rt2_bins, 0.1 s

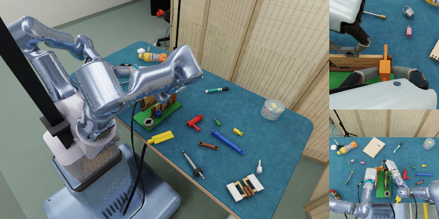R 465 11 118, -6 76 -65, 100 3 -5, 17, tips -6 77 132, -4 118 139, -12 86 85, -30 85 81, -49 91 78. L 388 59 111, 0 -16 -99, 100 0 0, 30, tips -8 69 134, -6 122 142, 5 86 86, 23 87 81, 41 93 79. Camera -130 -521 780, 49 47 -73, 68 -73 0

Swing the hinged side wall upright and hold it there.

0 128 128 128 128 128 128 255 128 128 128 128 128 128 128 128 128 128 128 128 128 128 128 128 128 128 128 128 128 255 128 128 128 128 128 128 128 128 128 128 128 128 128 128 128
